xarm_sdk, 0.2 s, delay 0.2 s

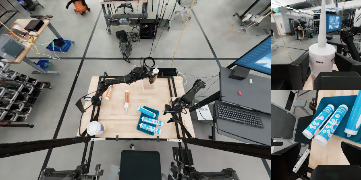R -185 -267 205, -49 48 -73, 86 13 -50, 79. L 192 -170 371, 37 -93 -4, -93 -36 -2, 48. Camera -296 -1 1031, 42 1 -91, 1 -100 -1
right.set_servo_cartesian([-185.1, -266.6, 205.1, -145.6, -28.3, 80.5])
right.set_gripper_position(843)
left.set_servo_cartesian([192.2, -169.6, 370.6, -152.3, -87.7, -96.3])
left.set_gripper_position(506)

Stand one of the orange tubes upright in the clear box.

right.set_servo_cartesian([-185.0, -266.3, 204.9, -145.6, -28.3, 80.4])
right.set_gripper_position(850)
left.set_servo_cartesian([199.5, -185.0, 339.4, -164.7, -86.7, -83.8])
left.set_gripper_position(40)
